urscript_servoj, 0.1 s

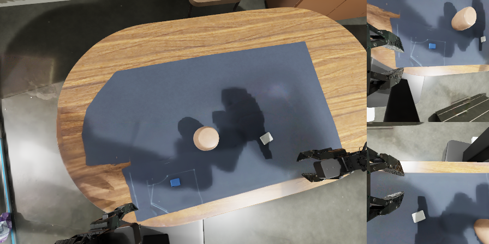R joints 19 -66 -2 -80 20 -23 72, 235 -536 120, -15 13 -98, 98 18 -12, 45. L joints 23 49 -45 -146 -19 61 -36, 100 60 120, 1 -48 -88, -98 -18 9, 44. Camera 298 3 849, 15 -14 -98, -3 -99 14
servoj([0.3318, -1.1438, -0.0366, -1.3879, 0.3539, -0.4039, 1.2622]) # right
rq_move(134) # right
servoj([0.3966, 0.8508, -0.7880, -2.5548, -0.3257, 1.0688, -0.6315]) # left
rq_move(137) # left

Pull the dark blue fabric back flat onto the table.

halt
